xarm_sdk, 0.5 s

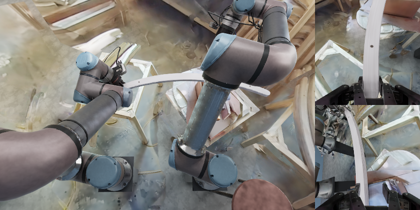R 568 -272 264, -55 39 -74, 75 -15 -64, 52. L 431 195 210, 16 -29 -94, -94 -34 -6, 35. Camera -34 14 1018, 41 1 -91, -1 -100 -1
right.set_servo_cartesian([567.9, -271.7, 264.4, -139.0, -11.9, 68.2])
right.set_gripper_position(502)
left.set_servo_cartesian([431.2, 195.4, 210.0, -176.4, -19.0, -71.2])
left.set_gripper_position(341)

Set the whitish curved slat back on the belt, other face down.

right.set_servo_cartesian([608.6, -135.5, 236.6, -112.6, -11.1, 55.7])
right.set_gripper_position(504)
left.set_servo_cartesian([438.1, 303.0, 209.8, -176.6, -17.5, -70.5])
left.set_gripper_position(0)
